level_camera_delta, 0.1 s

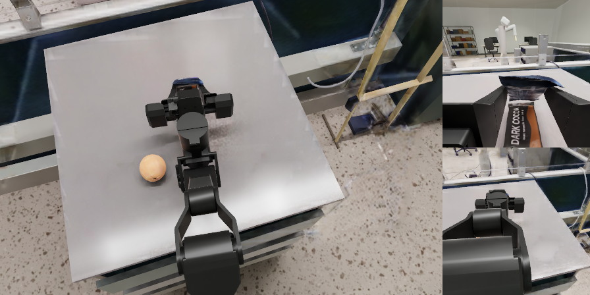R -83 678 470, -17 6 98, 99 2 16, 46. Camera 764, -1 91 42, 100 1 0

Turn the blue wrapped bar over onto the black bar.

R501505500500500500499
